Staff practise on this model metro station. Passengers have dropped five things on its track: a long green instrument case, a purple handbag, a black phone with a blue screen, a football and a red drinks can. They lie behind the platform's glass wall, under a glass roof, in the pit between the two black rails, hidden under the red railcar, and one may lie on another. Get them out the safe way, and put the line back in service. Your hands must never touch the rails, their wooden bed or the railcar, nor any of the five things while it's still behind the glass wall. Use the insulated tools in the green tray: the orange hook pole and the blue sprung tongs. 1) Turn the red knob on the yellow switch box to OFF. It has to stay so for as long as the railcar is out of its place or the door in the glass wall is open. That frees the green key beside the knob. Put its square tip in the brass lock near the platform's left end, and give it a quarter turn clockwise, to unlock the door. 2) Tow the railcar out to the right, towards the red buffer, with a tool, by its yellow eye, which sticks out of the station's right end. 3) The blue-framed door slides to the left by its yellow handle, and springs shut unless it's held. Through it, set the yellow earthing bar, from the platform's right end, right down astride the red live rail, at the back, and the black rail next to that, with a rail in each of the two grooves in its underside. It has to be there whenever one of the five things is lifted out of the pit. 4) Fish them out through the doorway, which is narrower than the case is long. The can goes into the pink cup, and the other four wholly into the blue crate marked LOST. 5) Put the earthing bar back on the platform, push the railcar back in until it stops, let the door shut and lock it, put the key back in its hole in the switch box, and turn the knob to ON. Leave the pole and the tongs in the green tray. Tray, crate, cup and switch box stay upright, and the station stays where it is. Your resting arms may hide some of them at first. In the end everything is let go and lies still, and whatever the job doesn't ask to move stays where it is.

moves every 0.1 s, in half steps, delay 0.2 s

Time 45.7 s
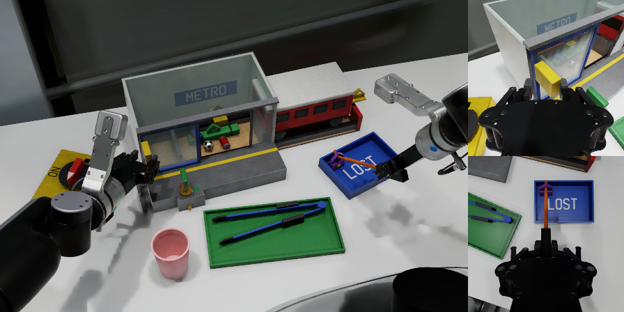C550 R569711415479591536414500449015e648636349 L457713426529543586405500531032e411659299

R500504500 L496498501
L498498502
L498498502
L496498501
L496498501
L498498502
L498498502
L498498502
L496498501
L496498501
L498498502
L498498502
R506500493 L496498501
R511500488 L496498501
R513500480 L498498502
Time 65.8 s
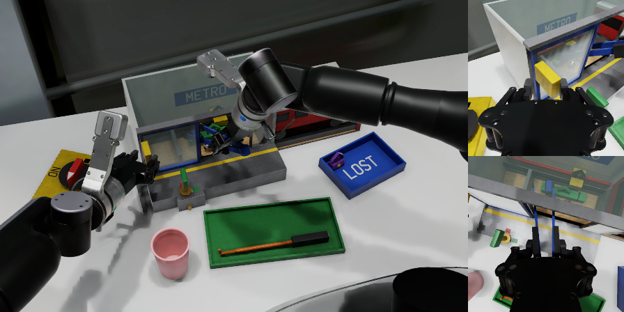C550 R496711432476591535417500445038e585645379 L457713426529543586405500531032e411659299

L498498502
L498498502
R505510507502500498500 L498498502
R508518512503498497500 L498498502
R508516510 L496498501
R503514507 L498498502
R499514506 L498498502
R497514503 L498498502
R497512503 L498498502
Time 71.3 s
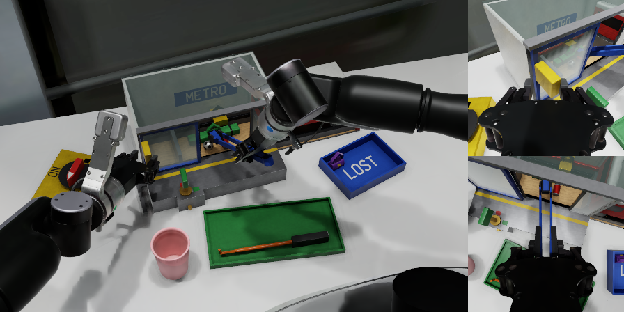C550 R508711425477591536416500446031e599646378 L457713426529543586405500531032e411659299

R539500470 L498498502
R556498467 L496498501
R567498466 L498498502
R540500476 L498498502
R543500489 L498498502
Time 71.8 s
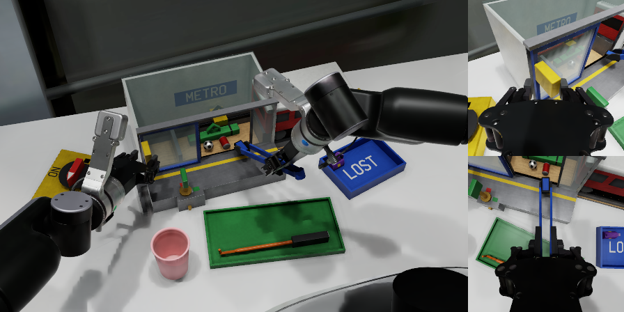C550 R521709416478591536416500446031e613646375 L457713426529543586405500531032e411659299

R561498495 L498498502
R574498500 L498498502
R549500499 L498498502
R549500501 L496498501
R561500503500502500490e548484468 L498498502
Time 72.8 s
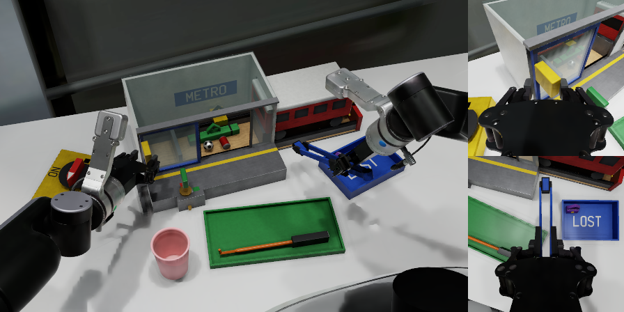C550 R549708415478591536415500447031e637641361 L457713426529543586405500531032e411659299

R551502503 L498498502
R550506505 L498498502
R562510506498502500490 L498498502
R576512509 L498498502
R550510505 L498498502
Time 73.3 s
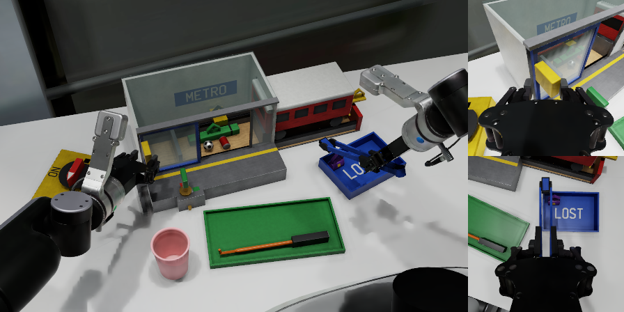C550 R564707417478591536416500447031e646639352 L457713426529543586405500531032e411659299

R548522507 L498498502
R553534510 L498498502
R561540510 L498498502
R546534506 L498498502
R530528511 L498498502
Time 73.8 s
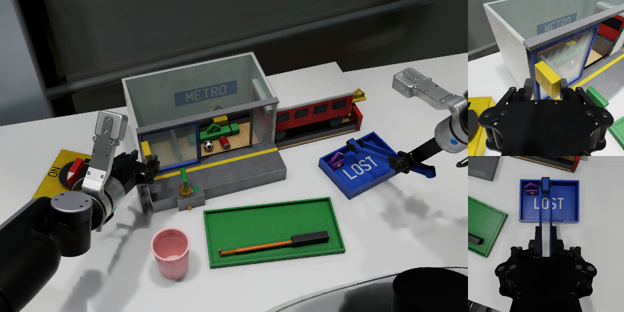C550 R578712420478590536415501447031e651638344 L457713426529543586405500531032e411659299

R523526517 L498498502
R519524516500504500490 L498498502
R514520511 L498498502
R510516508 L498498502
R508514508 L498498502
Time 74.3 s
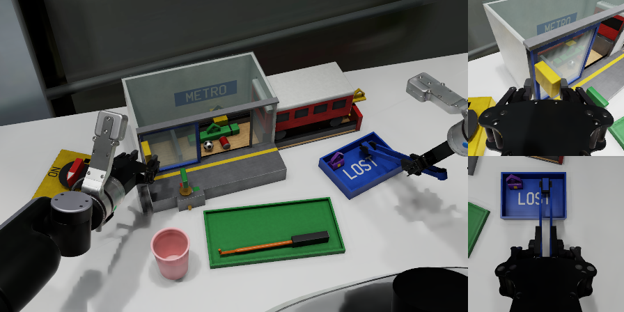C550 R585717423478590537414501448031e652638343 L457713426529543586405500531032e411659299

R507512506 L498498502
R503514503 L498498502
R500516500 L498498502
R500520500 L498498502
R500514500 L498498502
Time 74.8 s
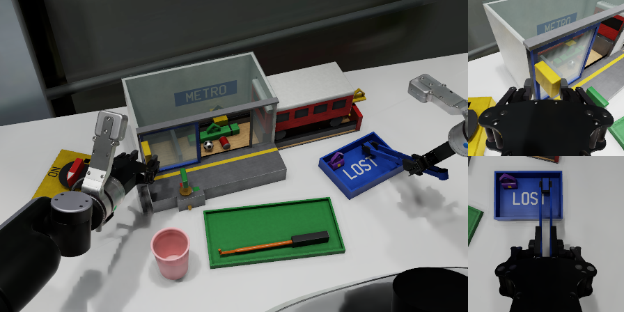C550 R586720425479590537414501449031e652639343 L457713426529543586405500531032e411659299

R502508498 L498498502
R502504498 L498498502
R500504498 L498498502
R502506498 L498498502
R502504498 L498498502
R500504500 L498498502
L498498502
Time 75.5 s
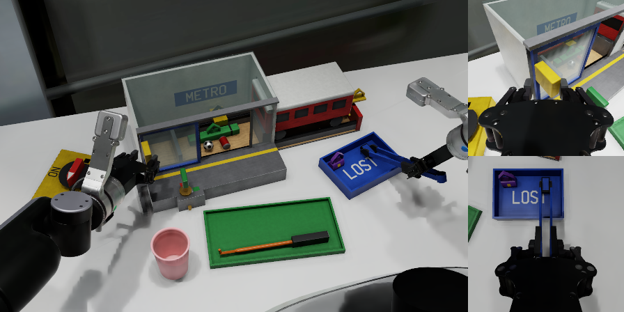C550 R586722425479591537414500449031e651639344 L457713426529543586405500531032e411659299

L498498502
L498498502
L498498502
L498498502
L498498502
L498498502
R500500500500500500514 L498498502
R500500500500500500506 L498498502
L498498502
L498498502
L498498502
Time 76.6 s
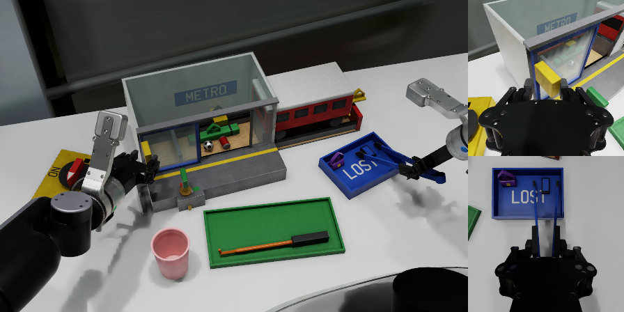C550 R586722425479591537414501449040e651639344 L457713426529543586405500531032e411659299

L498498502
R503486497 L498498502
R506472493 L498498502
R472450498500500500507 L498498502
R436440500 L498498502
R418446500 L498498502
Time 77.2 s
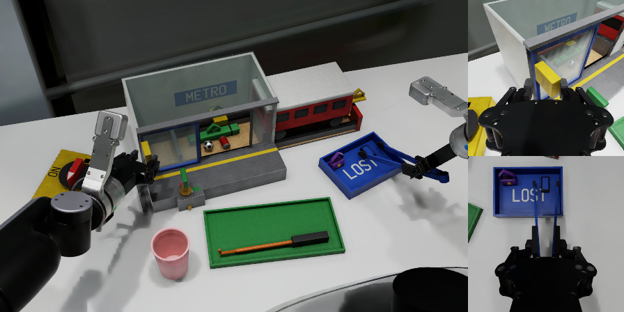C550 R587719424480591536414500450040e651639344 L457713426529543586405500531032e411659299

R427460496 L498498502
R430466493 L498498502
R453476498 L498498502
R452484495502500500500 L498498502
R439490487 L498498502
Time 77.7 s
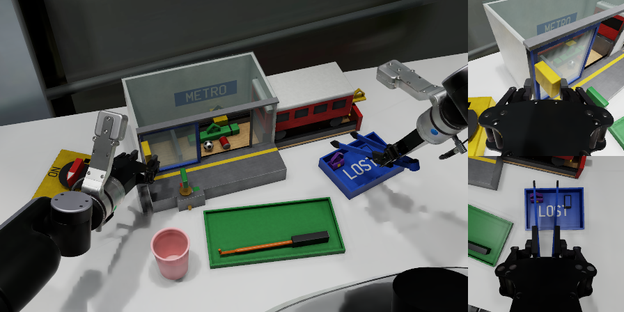C550 R570709422479591535414500449040e646640352 L457713426529543586405500531032e411659299

R424492481 L498498502
R449494489 L498498502
R449498489 L498498502
R439500487 L498498502
R427500480 L498498502
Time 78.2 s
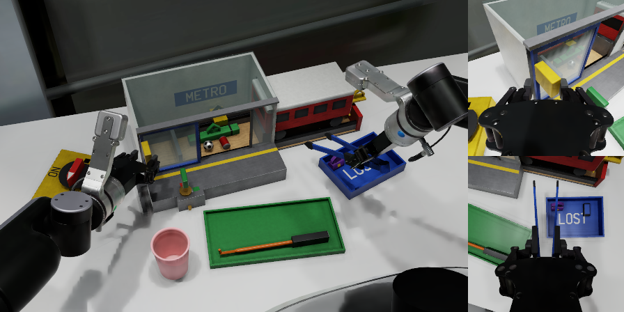C550 R556708420480591536413500450040e639641359 L457713426529543586405500531032e411659299

R452498487 L498498502
R451498489500500500500 L498498502
R439500488 L498498502
R426500483 L498498502
R453500490 L498498502
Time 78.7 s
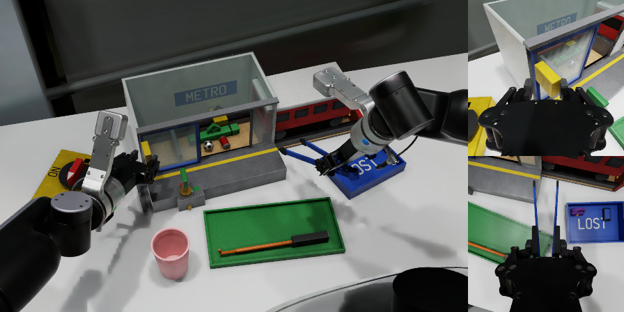C550 R542708416480591536413500451040e630643366 L457713426529543586405500531032e411659299

R452500493 L498498502
R440500495 L498498502
R427500488500500500500 L498498502
R452500493e457488519 L498498502
R453500510e455484519 L498498502
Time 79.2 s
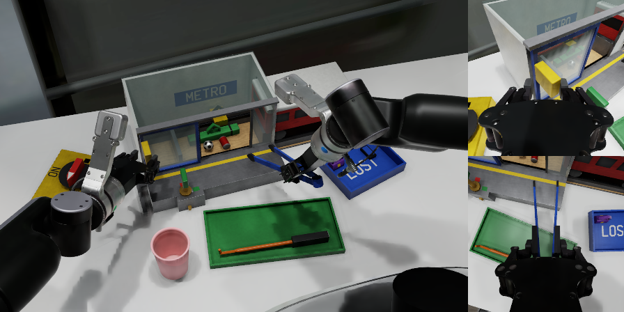C550 R526709413480591536413500451040e618645373 L457713426529543586405500531032e411659299

R443500526 L498498502
R447498519500502500500 L498498502
R458500532496502499500 L498498502
R459500546495502497500 L498498502
R462498549495504497500 L498498502
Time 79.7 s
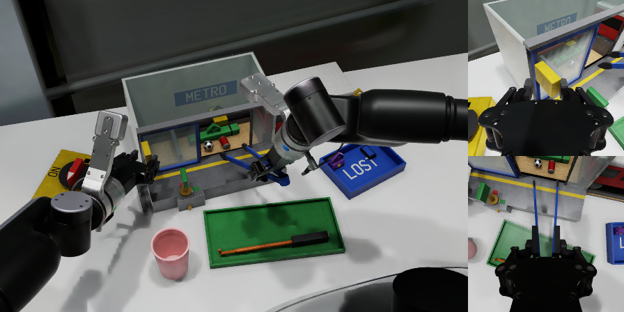C550 R513710415481592535413500451040e604643378 L457713426529543586405500531032e411659299

R469496538496502499500 L498498502
R474496527495502497500 L498498502
R473496519495504497500 L498498502
R476496515495504497500 L498498502
R483496513 L498498502
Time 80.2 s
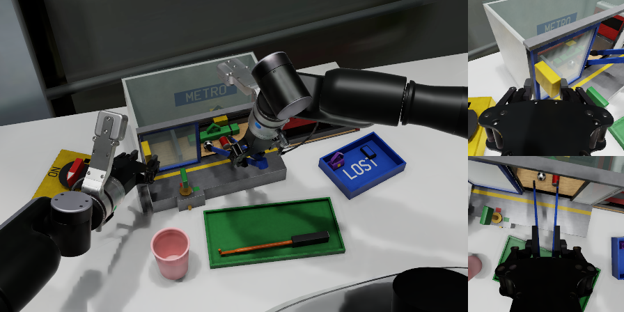C550 R504711424484594530412500453040e591643380 L457713426529543586405500531032e411659299

R485496511498502500500 L498498502
R486496509496502499500e474510496 L498498502
R486496507496502499500e472512496 L498498502
R485500505496502499500 L498498502
R488500506 L498498502
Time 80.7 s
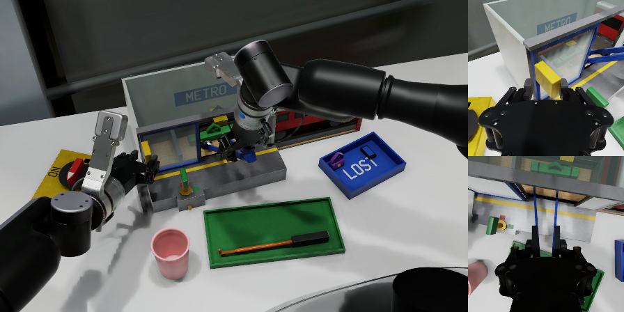C550 R500711426487596526411500455040e583643379 L457713426529543586405500531032e411659299

R493498505 L498498502
R497496503 L498498502
R498496502 L498498502
R498496500 L498498502
R498496500 L498498502
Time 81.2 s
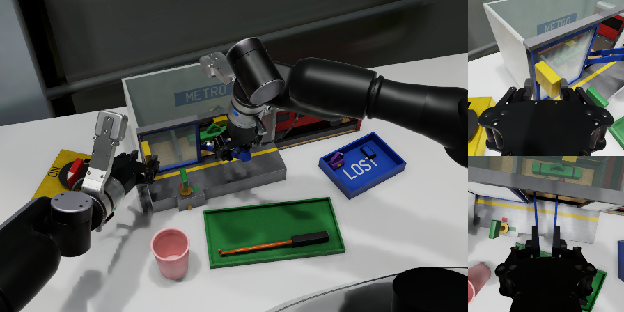C550 R499711427488596525410500456040e579644379 L457713426529543586405500531032e411659299

L498498502
L498498502
L498498502
L498498502
L498498502
L498498502
L498498502
L498498502
R497508503 L498498502
R493516505 L498498502
R496516501 L498498502
R500518500 L498498502
R499518504 L498498502
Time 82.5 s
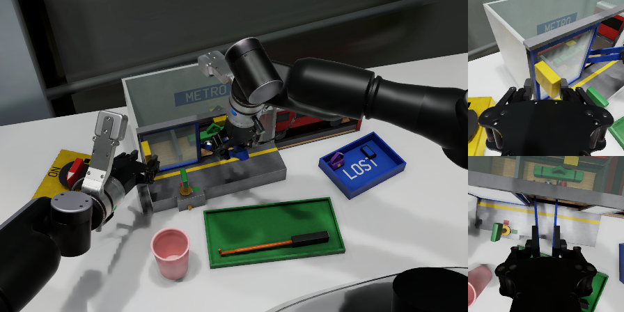C550 R497712428487596526410500456040e579644379 L457713426529543586405500531032e411659299

R500518502e489520495 L498498502
R500518502e489520495 L498498502
R498518500 L498498502
R498518502 L498498502
R500512500 L498498502
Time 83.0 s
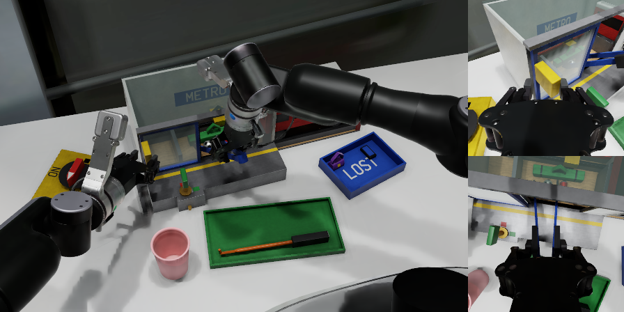C550 R497715429488596526410500456040e577647378 L457713426529543586405500531032e411659299

R500508498 L498498502
R500506498 L498498502
R500504498 L498498502
R502504498 L498498502
R502504498 L498498502
R502504498 L498498502
L498498502
L498498502
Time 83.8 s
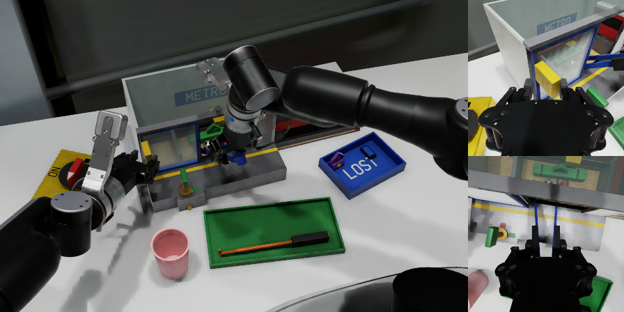C550 R497716429487596525410500456040e577647378 L457713426529543586405500531032e411659299

L498498502
L498498502
L498498502
L498498502
R504500501498500498490 L498498502
R507500504 L498498502
R503498505500500500463 L498498502
R502498502502500500466 L498498502
R502488500502500500469 L498498502
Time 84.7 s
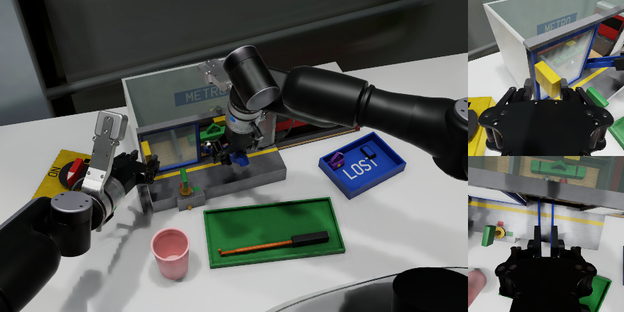C550 R498717429489596524410501456033e576647378 L457713426529543586405500531032e411659299

R501480496500500500469 L498498502
R501468494500500500469 L498498502
R502460492 L498498502
R499472496 L498498502
R498486502 L498498502
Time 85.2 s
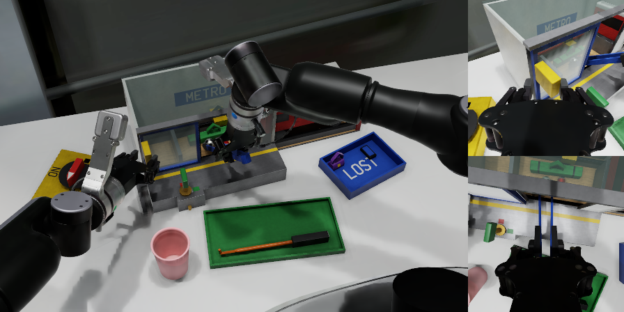C550 R499713428489596524410501456032e578646378 L457713426529543586405500531032e411659299

R498496502 L498498502
R500496502 L498498502
R500496502 L498498502
R498496502 L498498502
L498498502
L498498502
L498498502
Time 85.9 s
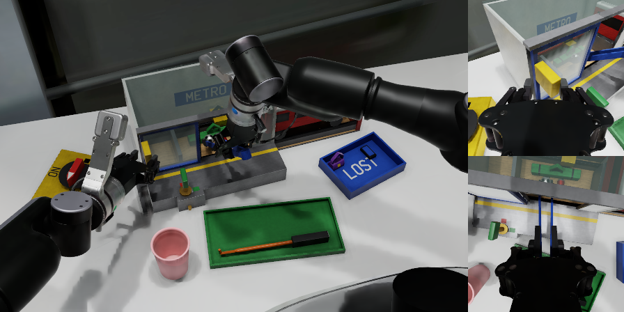C550 R499711428489596525410501456032e580645379 L457713426529543586405500531032e411659299

L498498502
L498498502
L498498502
L498498502
R527498488505494505490 L498498502
R555494475512490509490 L498498502
R553500475511490505490 L498498502
R543500464505492503490 L498498502
R552496458503494503490 L498498502
R561494458505494503490 L498498502
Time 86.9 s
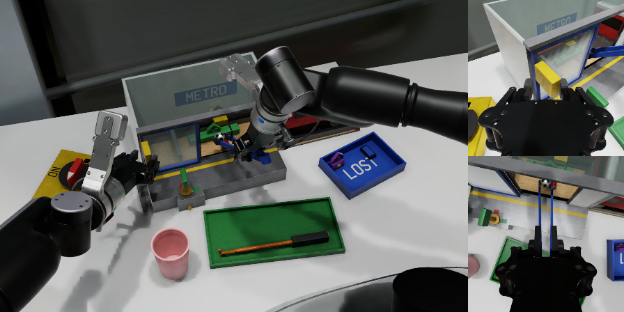C550 R507709424483594531413501451032e594646379 L457713426529543586405500531032e411659299

R533496472 L498498502
R537500480e545480492 L498498502
R558498480e561474485 L498498502
R569496485 L498498502
R564496490 L498498502
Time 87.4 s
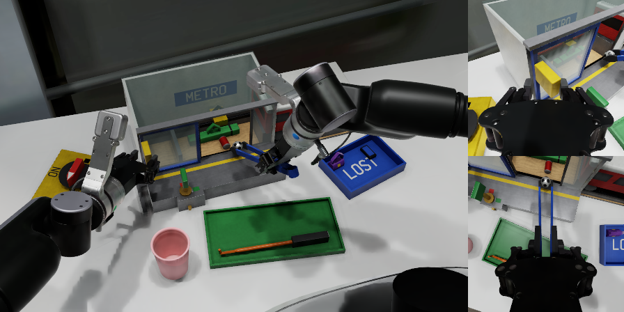C550 R519708417480593532414500448032e609645376 L457713426529543586405500531032e411659299

R568498499 L498498502
R573496504 L498498502
R543498501 L498498502
R542498503498500500490 L498498502
R558498505e541482474 L498498502
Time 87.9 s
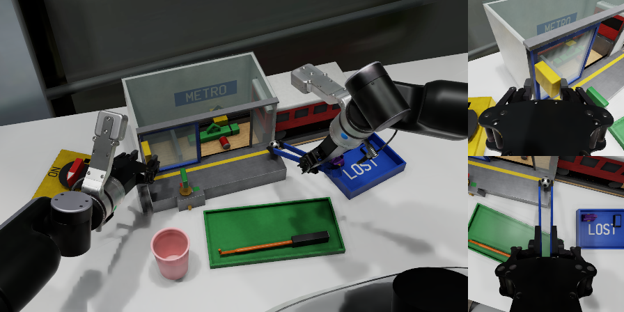C550 R536707416481593533414500448032e625642370 L457713426529543586405500531032e411659299

R575496513498502498490e548480468 L498498502
R544498506 L498498502
R543498508 L498498502
R560498507498498500490 L498498502
R575496513 L498498502
